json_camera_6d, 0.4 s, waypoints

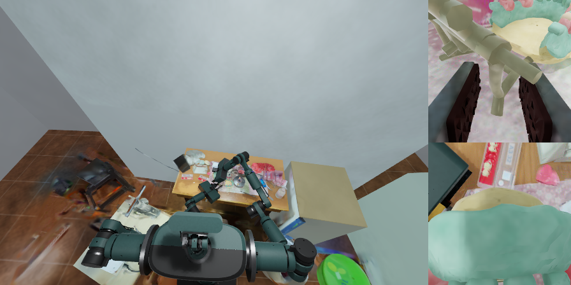R 6 237 1186, -46 48 75, 22 -76 62, 81. L 42 319 1234, 73 -24 64, 63 60 -49, 20. Camera 1177, 0 -63 -78
{"right": {"position": [0.006, 0.237, 1.186], "rotation": [-0.861, -0.448, -0.242, 0.221, -0.756, 0.617], "gripper": 0.081}, "left": {"position": [0.042, 0.319, 1.234], "rotation": [0.266, -0.758, -0.595, 0.630, 0.604, -0.489], "gripper": 0.020}}

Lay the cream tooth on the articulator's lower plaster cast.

{"right": {"position": [0.012, 0.203, 1.143], "rotation": [-0.859, -0.450, -0.244, 0.219, -0.754, 0.620], "gripper": 0.079}, "left": {"position": [0.006, 0.314, 1.182], "rotation": [0.379, -0.786, -0.489, 0.630, 0.606, -0.485], "gripper": 0.019}}
